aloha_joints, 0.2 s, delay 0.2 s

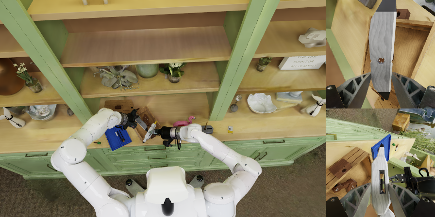R joints 131 43 -144 -108 -53 -31 25, 461 62 158, 32 81 -49, -22 56 79, 30. L joints -34 -51 63 -86 -21 -23 -19, 565 159 135, 37 -46 -81, -56 58 -59, 33. Camera -85 4 1265, 54 -2 -84, -7 -100 -2
[-0.590, -0.892, 1.101, -1.496, -0.362, -0.396, -0.327, 0.38, 2.279, 0.744, -2.517, -1.880, -0.920, -0.546, 0.428, 0.35]

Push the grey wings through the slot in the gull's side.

[-0.610, -0.858, 1.113, -1.553, -0.348, -0.358, -0.301, 0.00, 2.279, 0.744, -2.517, -1.880, -0.920, -0.546, 0.428, 0.00]
